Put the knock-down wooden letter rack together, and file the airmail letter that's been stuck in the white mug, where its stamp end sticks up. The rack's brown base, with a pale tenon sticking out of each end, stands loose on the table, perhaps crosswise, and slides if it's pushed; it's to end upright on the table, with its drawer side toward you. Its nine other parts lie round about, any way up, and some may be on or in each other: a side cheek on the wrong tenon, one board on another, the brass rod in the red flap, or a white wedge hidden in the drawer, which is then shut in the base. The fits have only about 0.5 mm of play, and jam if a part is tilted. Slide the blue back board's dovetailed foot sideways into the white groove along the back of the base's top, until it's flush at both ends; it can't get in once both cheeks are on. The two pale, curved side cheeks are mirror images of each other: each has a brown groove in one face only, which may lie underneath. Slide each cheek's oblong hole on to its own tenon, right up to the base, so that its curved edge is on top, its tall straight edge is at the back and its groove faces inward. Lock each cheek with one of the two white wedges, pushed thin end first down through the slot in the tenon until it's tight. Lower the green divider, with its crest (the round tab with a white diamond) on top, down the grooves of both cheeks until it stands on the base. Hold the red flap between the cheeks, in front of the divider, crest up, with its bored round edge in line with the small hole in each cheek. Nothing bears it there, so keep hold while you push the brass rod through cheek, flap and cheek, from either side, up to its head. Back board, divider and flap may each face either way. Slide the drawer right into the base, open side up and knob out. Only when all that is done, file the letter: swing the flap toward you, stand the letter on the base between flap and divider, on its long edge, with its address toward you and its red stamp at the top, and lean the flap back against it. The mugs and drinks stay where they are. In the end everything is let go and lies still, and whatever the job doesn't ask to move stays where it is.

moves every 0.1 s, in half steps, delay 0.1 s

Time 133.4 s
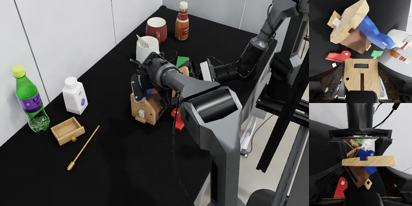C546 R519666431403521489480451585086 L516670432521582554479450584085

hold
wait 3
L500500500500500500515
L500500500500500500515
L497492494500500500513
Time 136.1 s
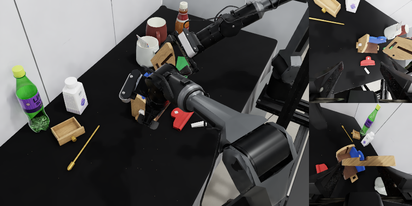C546 R512654445420558485452454575086 L505657400490585551547459578099

R518542574527492453490 L478518455491528542500
R524548575522494450490 L479518457491530542500
R530552572518494450490 L481518457491530542500
R533556564512494449490 L483518460490530540500
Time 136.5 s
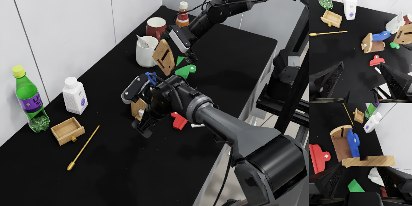C546 R513660457435576491441457568086 L503659394481584550564472571099

R536558557508494448490 L484518462490528538500
R535562539502492449490 L485516468490526536500
R534564525496490450490 L487516472489524532500
R529560505491488455490 L488512478492518526500
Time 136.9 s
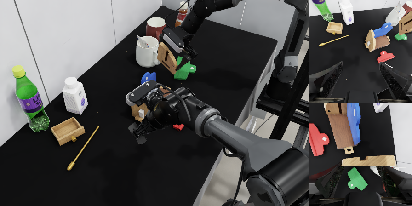C546 R518670467460591493429474565086 L502661388472582550579490560099

R525554492486488462490 L491512479493514521500
R517546479485488472490 L491510485496510515500
R512536472484490478490 L492508489496506511500
R508524474490492486490 L493508493497504509500
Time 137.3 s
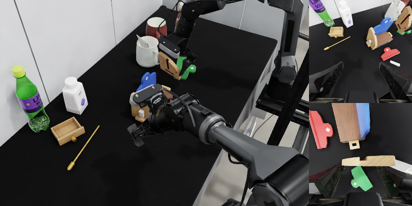C546 R520678466476596486423490563086 L501661386470581550584498555099

R506518475490494489490 L493508495497502505500
R506514477492494491490 L493506495
R504514475492494491490 L495506495
R506514475492494491490 L495506497
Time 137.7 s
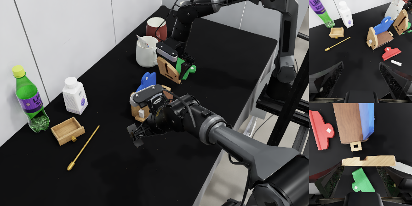C546 R519681465478596484422493562086 L501661386469581550584499554099

R504512475493494493490 L497506496
R502512477493496495490 L498504498
R503508479493496495490
R503506481495496497490
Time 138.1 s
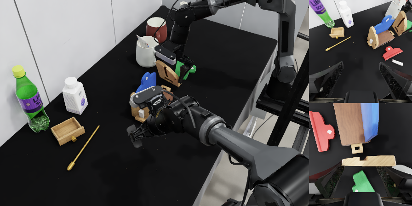C546 R519683463481596482422496562086 L501662385468581550584500554099

R503504483495496497490
R506502485495496497490
R506500487
R506500487
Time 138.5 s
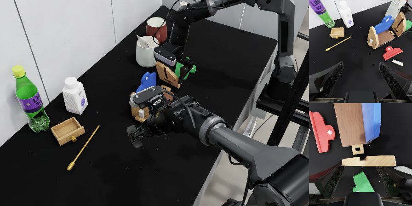C546 R518683462481596481421496562086 L501662385468581550584500554099

R506500487
R506500487
R504500489
R505500493
R503500495
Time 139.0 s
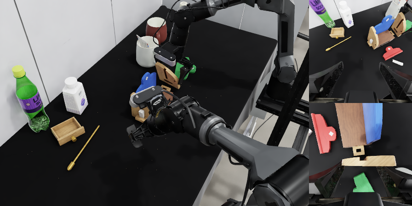C546 R518683461481596480421497561086 L501662385468581550584500554099

hold
hold
hold
hold
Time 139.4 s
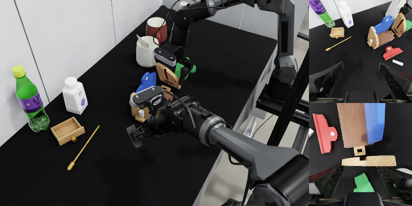C546 R519683461482596480420498561086 L501662385468581549584500554099

hold
R500504498
R499508496
R497514492498498500490
R496518490
R494516487
R490512487
R490508487
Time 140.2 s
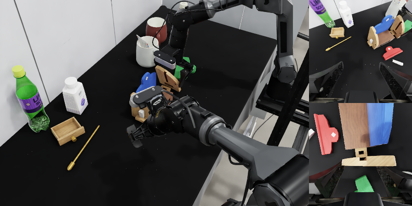C546 R519686458484596478419500559086 L501662385468581549584500554099

R489506492
R489504496
R488506500
R487506504
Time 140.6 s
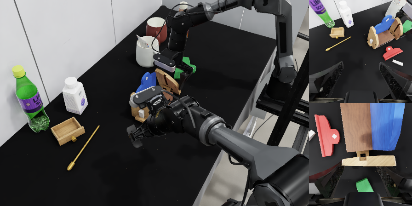C546 R518687457485596478419500558086 L501662385468581549584500554099

R485504507
R485504509
R484504511500504502490
R486504510
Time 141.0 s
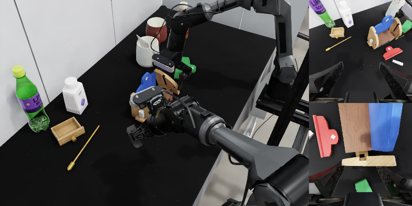C546 R517687457484596478419500559086 L501662385468581549584500554099

R487504510
R493504507
R497504507
R497504507494500503490
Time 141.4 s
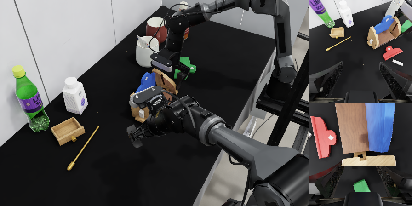C546 R516687457484596478419500559086 L501662385468581549584500554099

R497502507491498508490
R497502505486496510490
R497504505484494513490
R499504504482494513490
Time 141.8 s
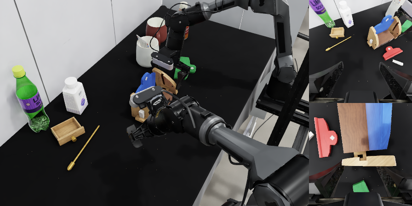C546 R516687458482594472418501557086 L501662385468581549584500554099

R496504503482494515490
R498506500482496513490
R498508500482496513490
R497508496480496513490
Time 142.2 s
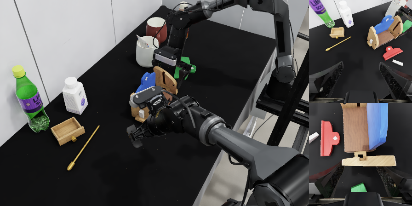C546 R516687458478589461415502553086 L501662385468581549584500554099

R497508492480494513490
R496506488484496511490
R497506484485498509490
R500504486491500506490
